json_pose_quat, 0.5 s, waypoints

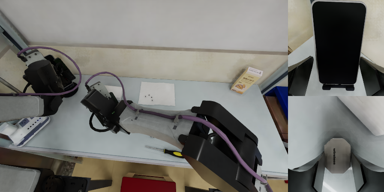R 288 185 20, 54 45 -71, 66 -76 2, 47. L 407 429 109, 75 61 -27, 64 -76 8, 87. Camera 54 2 560, 52 6 -85, 7 -100 -3
{"right": {"position": [0.288, 0.185, 0.020], "rotation": [0.126, -0.866, -0.326, -0.357], "gripper": 0.047}, "left": {"position": [0.407, 0.429, 0.109], "rotation": [0.177, -0.739, -0.297, -0.578], "gripper": 0.087}}

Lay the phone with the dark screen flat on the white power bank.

{"right": {"position": [0.290, 0.189, 0.041], "rotation": [0.136, -0.858, -0.313, -0.383], "gripper": 0.003}, "left": {"position": [0.412, 0.431, 0.117], "rotation": [0.172, -0.732, -0.291, -0.592]}}
